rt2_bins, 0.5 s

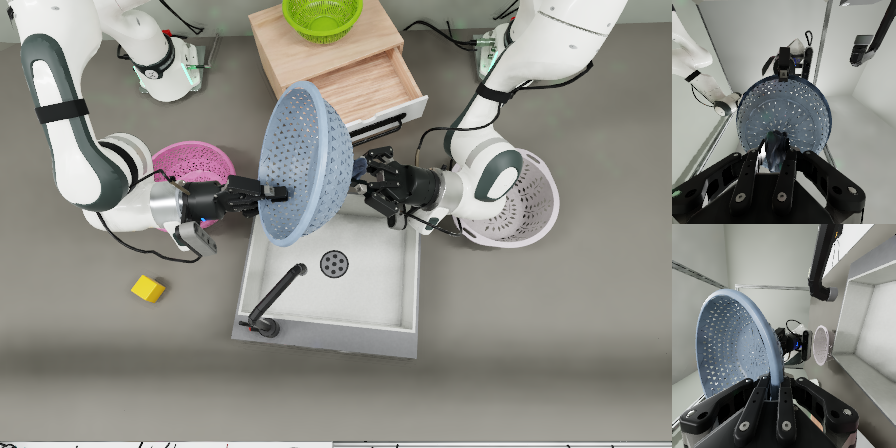R 537 -102 349, -7 100 1, 5 2 -100, 12. L 520 30 396, 3 -86 51, 100 3 0, 34. Camera 843 23 1026, -34 -3 -94, 1 100 -4

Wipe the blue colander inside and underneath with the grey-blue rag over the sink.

0 129 128 128 128 128 127 255 128 127 128 127 129 129 255
